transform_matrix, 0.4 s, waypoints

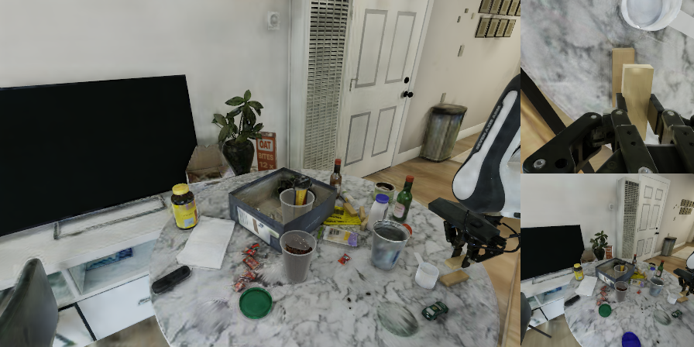R 259 -124 68, -1 1 -100, 88 -47 -1, 25. Camera 259 603 592, 66 -61 -45, -69 -72 -3
matrix: 0.471 0.882 -0.012 0.259 0.882 -0.471 0.007 -0.124 0.001 -0.014 -1.000 0.068; gripper: 0.025

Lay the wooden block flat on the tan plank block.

matrix: 0.446 0.895 -0.008 0.254 0.895 -0.446 0.006 -0.118 0.002 -0.009 -1.000 0.054; gripper: 0.000
